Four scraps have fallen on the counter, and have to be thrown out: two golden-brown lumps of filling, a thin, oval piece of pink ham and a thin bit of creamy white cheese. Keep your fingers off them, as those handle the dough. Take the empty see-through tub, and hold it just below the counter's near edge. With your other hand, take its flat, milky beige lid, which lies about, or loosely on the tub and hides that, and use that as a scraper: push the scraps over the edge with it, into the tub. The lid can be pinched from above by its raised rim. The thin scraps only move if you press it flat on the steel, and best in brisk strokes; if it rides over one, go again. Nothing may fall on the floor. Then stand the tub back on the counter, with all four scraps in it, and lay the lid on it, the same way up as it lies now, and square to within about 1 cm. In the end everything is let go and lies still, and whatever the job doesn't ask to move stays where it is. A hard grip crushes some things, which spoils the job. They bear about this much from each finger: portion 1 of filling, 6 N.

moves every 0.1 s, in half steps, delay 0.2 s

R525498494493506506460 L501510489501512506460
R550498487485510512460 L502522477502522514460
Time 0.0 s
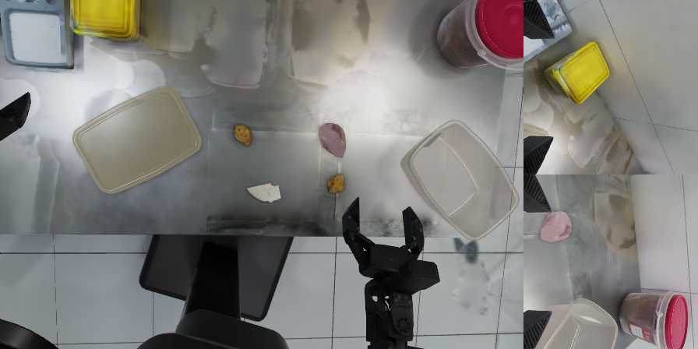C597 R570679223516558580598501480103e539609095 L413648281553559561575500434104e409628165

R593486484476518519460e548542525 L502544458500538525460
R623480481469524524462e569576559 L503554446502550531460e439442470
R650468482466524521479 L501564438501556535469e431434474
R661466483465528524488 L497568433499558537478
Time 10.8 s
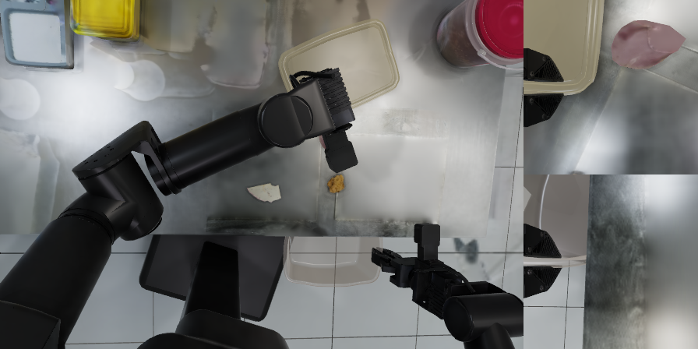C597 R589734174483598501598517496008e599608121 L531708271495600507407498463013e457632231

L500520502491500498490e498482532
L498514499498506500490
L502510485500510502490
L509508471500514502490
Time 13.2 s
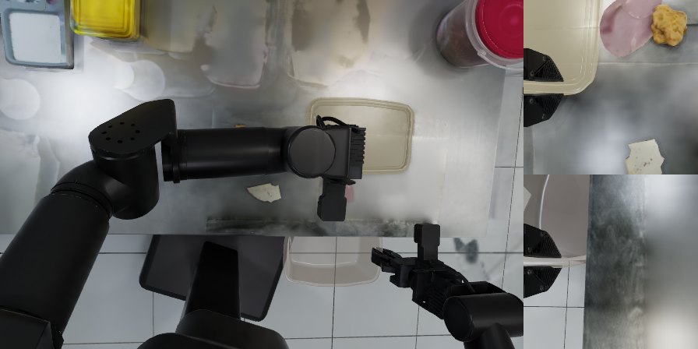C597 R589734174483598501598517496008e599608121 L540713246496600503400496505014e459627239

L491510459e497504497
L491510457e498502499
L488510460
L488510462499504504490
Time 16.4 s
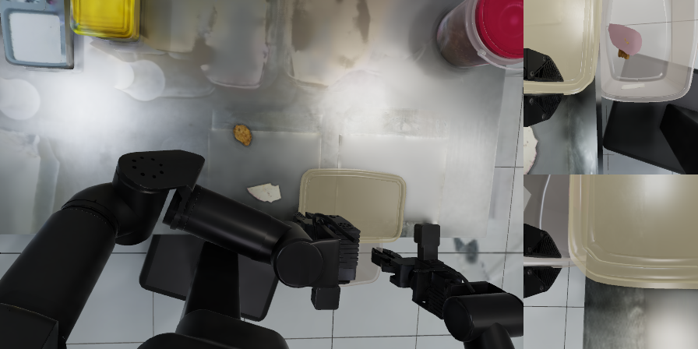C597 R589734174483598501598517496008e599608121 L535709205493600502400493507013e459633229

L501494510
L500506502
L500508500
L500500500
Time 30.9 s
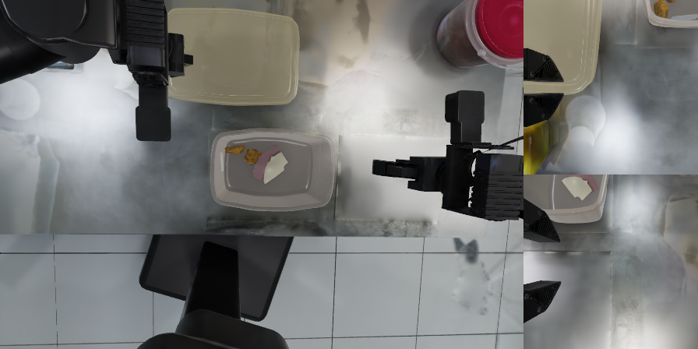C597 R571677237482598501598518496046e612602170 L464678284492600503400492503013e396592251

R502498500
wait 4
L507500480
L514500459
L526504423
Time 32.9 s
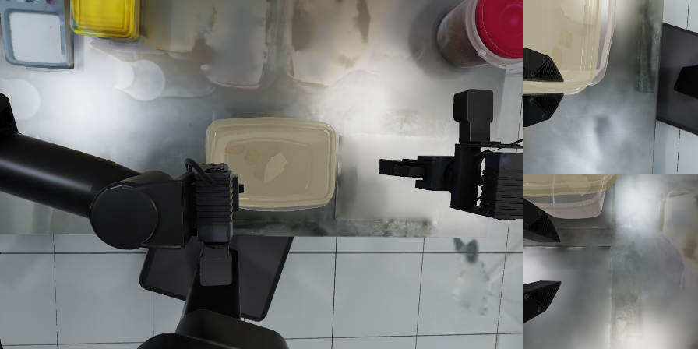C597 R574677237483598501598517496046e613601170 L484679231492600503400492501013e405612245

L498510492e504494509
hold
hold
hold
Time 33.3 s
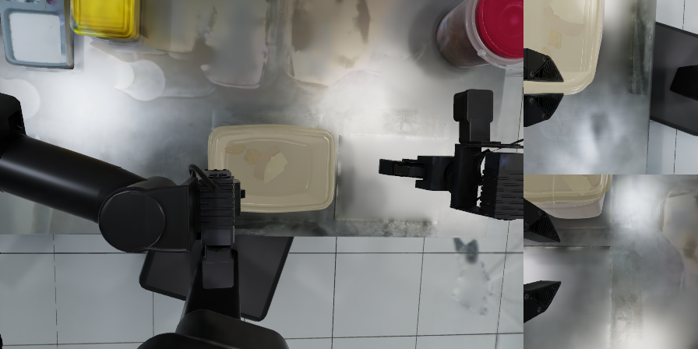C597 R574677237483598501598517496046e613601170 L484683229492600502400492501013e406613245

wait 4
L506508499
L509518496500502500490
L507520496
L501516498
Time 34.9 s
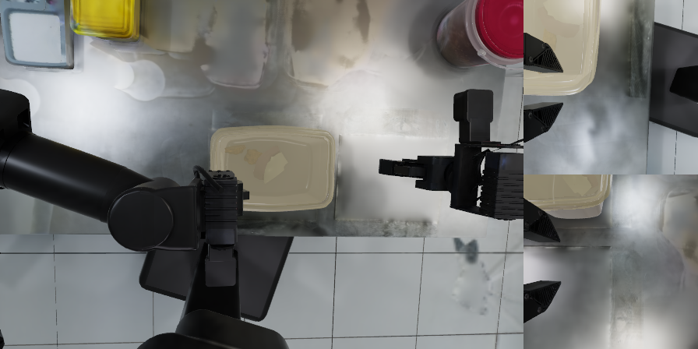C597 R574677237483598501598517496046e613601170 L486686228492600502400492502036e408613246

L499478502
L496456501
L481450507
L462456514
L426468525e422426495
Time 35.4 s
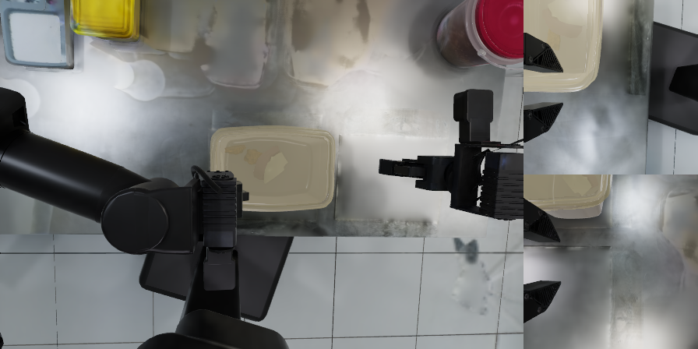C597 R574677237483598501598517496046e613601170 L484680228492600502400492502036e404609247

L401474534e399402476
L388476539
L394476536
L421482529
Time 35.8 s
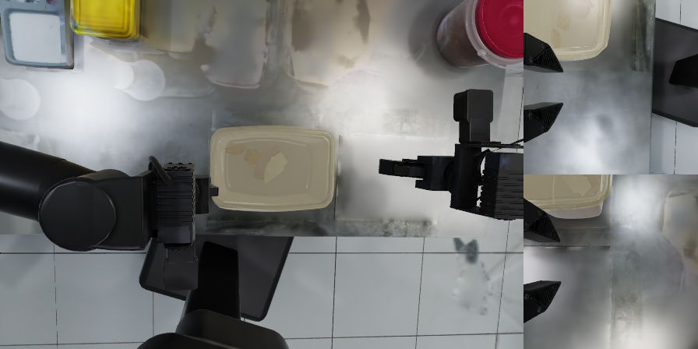C597 R574677237483598501598517496046e613601170 L468674233493600501400493503036e390595243

L444488523
L474494511
L489496505
hold
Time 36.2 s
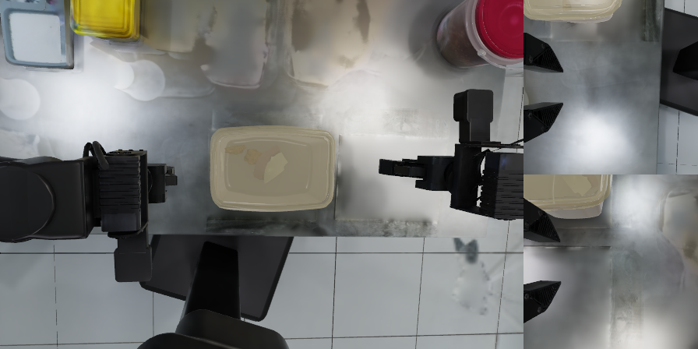C597 R574677237483598501598517496046e613601170 L456672237492600502400492502036e379583236

hold
hold
hold
hold
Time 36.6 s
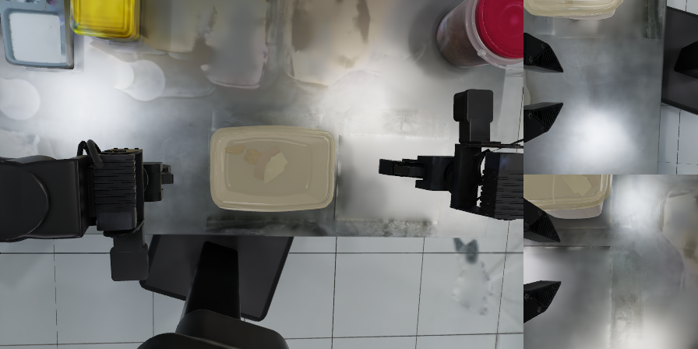C597 R574677237483598501598517496046e613601170 L456672237492600502400492502036e378582236

hold
hold
hold
hold
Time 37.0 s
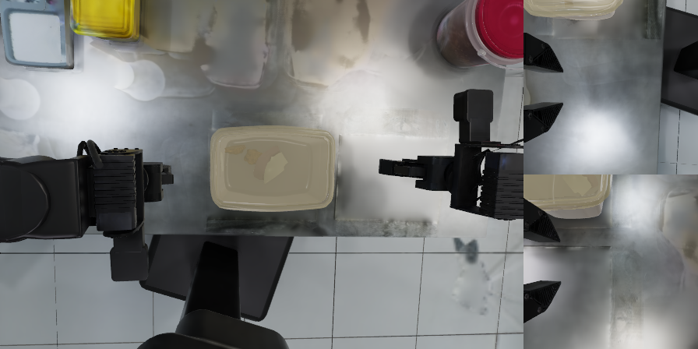C597 R574677237483598501598517496046e613601170 L456672237492600502400492502036e378582236

hold
hold
hold
hold
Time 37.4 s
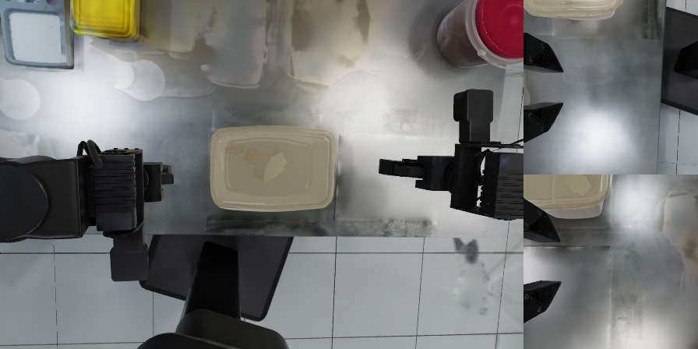C597 R574677237483598501598517496046e613601170 L456672237492600502400492502036e378582236

hold
hold
hold
hold
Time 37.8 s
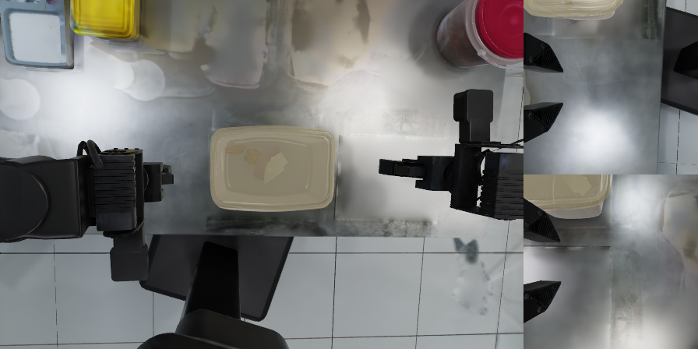C597 R574677237483598501598517496046e613601170 L456672237492600502400492502036e378582236

done
